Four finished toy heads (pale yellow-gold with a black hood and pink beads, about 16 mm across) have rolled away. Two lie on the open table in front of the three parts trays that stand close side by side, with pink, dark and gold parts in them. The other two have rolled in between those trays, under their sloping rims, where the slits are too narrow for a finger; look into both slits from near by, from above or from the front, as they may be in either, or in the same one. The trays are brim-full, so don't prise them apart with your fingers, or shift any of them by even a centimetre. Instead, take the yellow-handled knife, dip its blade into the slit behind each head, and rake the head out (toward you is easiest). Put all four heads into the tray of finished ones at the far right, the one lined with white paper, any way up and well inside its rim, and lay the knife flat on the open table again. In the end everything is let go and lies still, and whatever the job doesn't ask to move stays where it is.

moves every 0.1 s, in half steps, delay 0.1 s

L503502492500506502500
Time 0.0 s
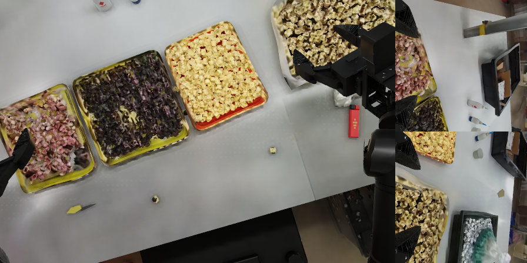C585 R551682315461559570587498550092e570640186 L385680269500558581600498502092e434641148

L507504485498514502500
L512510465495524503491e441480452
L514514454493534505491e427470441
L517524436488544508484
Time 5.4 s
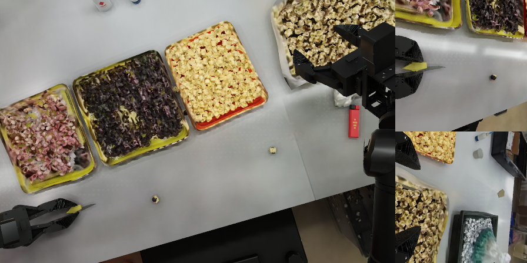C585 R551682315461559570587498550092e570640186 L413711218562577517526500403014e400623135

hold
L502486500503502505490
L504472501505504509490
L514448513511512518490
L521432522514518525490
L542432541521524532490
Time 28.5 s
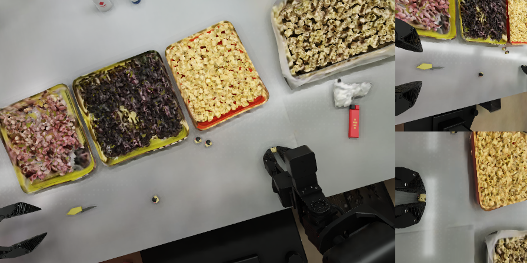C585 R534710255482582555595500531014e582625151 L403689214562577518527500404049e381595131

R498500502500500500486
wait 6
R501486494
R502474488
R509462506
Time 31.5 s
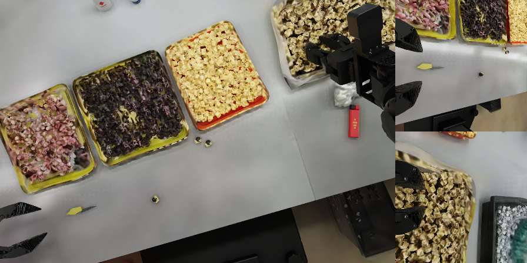C585 R558700318474577559591500541028e595629203 L403689214562577518527500404049e381595131

hold
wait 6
R491488494500498500500
R484478485500494500500
R467478466500490498500
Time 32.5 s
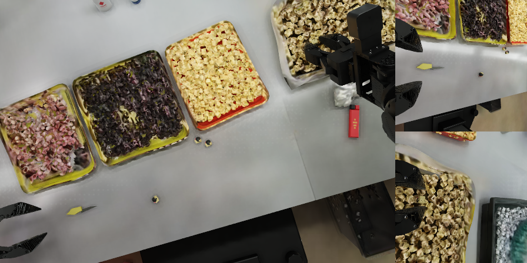C585 R557698318473577558591500542029e596628203 L403689214562577518527500404049e381595131

R454482448498486498500
R431498426496482499500
R421510414496480497500
R413518402494478497500
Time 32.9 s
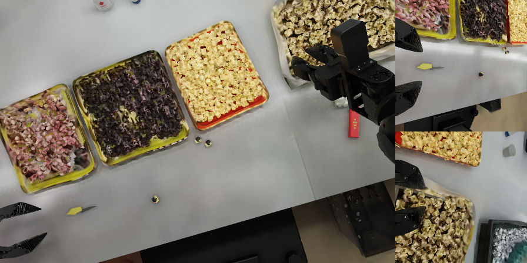C585 R546695307468577555586499551029e598628198 L403689214562577518527500404049e381595131

R413516402494476497500
R415516403496476497500
R415516403496478497500
R413516402496478497500
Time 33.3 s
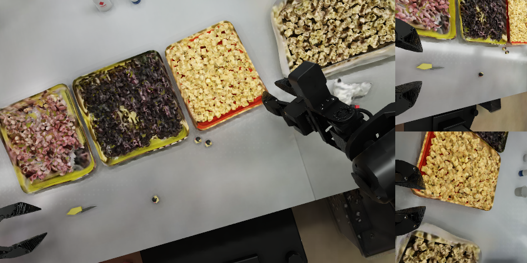C585 R529698287461579547576499565029e598628192 L403689214562577518527500404049e381595131

R413514404496476499500
R411516404494478499500
R412516408496480497500e470520487
R411510424498484500500e464524488
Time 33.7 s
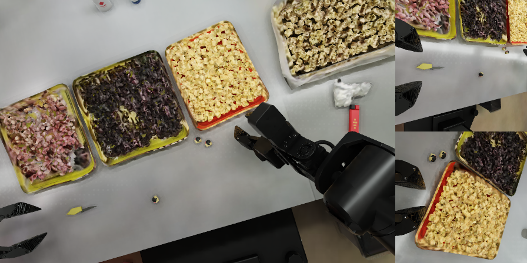C585 R512701269457581539565499576029e596629189 L403689214562577518527500404049e381595131

R420510436498488502500
R444506460498492500500
R460504473
R479500490
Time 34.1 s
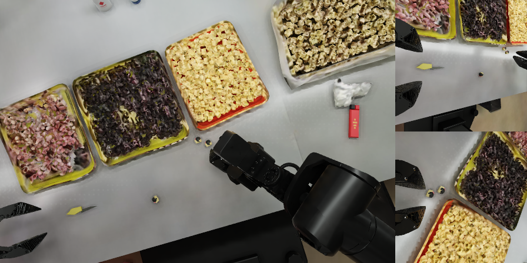C585 R499703257454582534560500580029e591633188 L403689214562577518527500404049e381595131

R493502495
hold
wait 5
R493510503
R488522508
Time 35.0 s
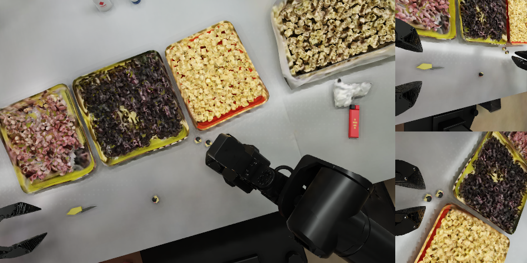C585 R497703257454582534559500580029e589634188 L403689214562577518527500404049e381595131

R486526510
R486526510
R487520508
R487516508
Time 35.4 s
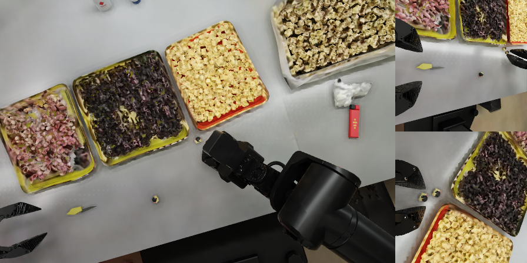C585 R495708259454582534560500580029e587635189 L403689214562577518527500404049e381595131

R491508505500498500471
R496502501500500500471
R498498500500500500480
R500500500500500500485
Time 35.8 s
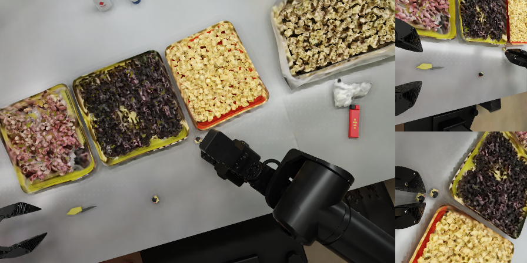C585 R493710259454582534559500581016e585635190 L403689214562577518527500404049e381595131

R500500500500500500485
R500500500500500500485
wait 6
R505486497
R509472493
R525456506502504502490
R541448521502508502490
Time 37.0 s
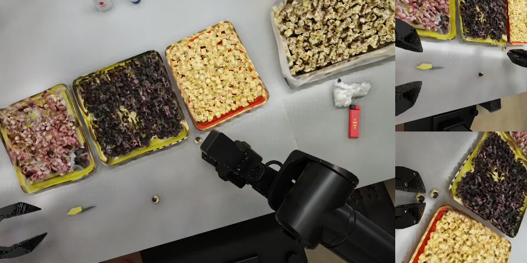C585 R494706259454582534560500580016e587635190 L403689214562577518527500404049e381595131

R568454540502512500490
R583462550502514500490
R604474556502518500490
R612478555504518503490
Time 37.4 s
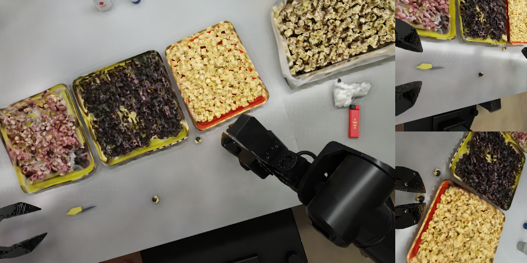C585 R508697267456581539566500575016e593631187 L403689214562577518527500404049e381595131

R615484562504518501490
R613488566502520500490
R600488580502522500490e504498503
R592490591502522500490e493506519
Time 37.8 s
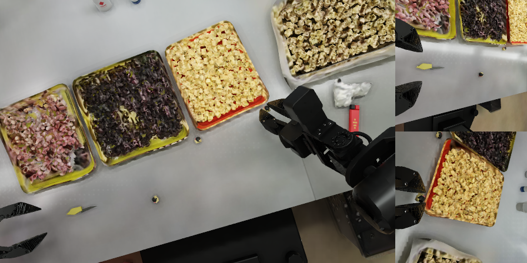C585 R530694280460580546576500566015e599627185 L403689214562577518527500404049e381595131

R576490606504522503490
R566490614504522503490
R551490616504520503490
R545492617504520503490
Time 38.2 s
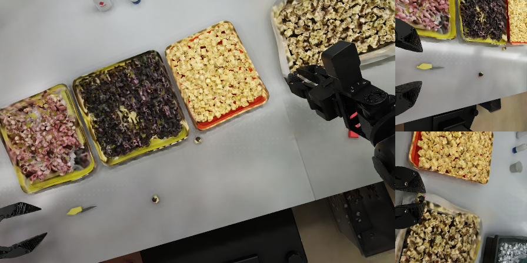C585 R545693301467578553585500553015e597629193 L403689214562577518527500404049e381595131

R538500600504516503490
R530506584504512503490
R523520567502510502490
R520528560500506502490
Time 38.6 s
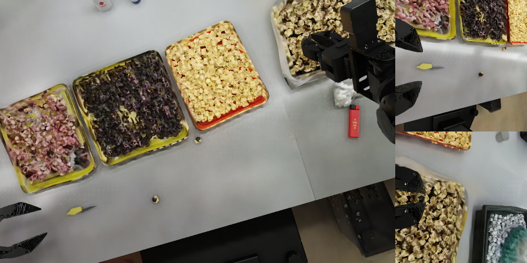C585 R553694320472577558590500544015e592630205 L403689214562577518527500404049e381595131

R513528543
R512522535500504500490
R507510517500502500515e486504512
R499502504500500500515
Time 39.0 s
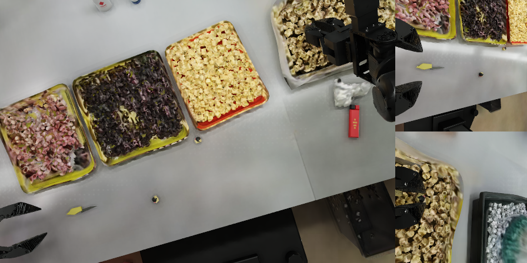C585 R557699328473577558591500541016e590630212 L403689214562577518527500404049e381595131

R498498502500500500512
R500498502500500500505
hold
hold
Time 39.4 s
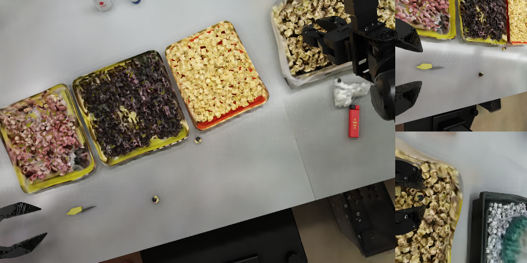C585 R556699329473577558591500541028e588630212 L403689214562577518527500404049e381595131

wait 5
R493488493
R488476486
R467470468
R452472449498502500500
R429484425
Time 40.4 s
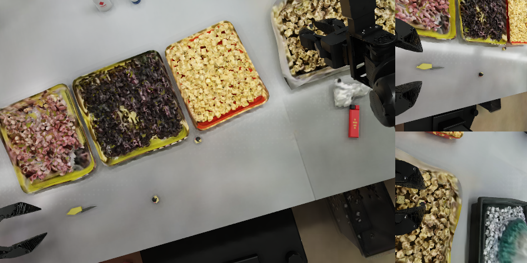C585 R552695324474577558591500541029e588631209 L403689214562577518527500404049e381595131

R421490416
R413502402496498501500
R413502402
R411498404498500500500
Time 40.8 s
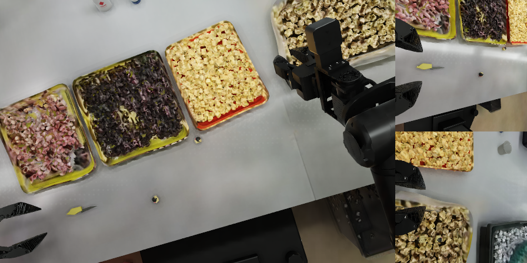C585 R537693307475578557591500540029e581636197 L403689214562577518527500404049e381595131

R413502400496500499500
R409500402
R413500402496500499500
R411502400e469500444
